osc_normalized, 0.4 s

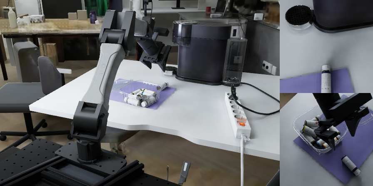R 610 87 120, 72 -12 -68, -17 -99 0, 74. Camera -466 -406 500, 81 44 -39, 48 -88 0

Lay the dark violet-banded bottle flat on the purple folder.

[0.003, -0.001, 0.005, 0.000, 0.000, 0.000, -1.00]
